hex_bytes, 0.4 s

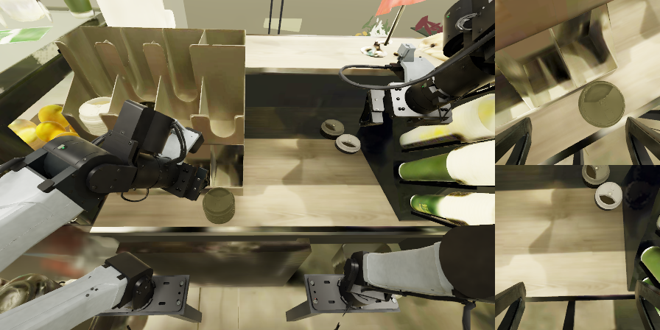R 308 266 358, 0 88 47, 100 0 0, 98. L -128 381 292, 26 78 56, 90 2 -44, 85. Camera 568, 2 76 65, 100 -2 0

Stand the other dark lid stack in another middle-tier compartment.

8008008008008008000006BF9489D473083E8FC203
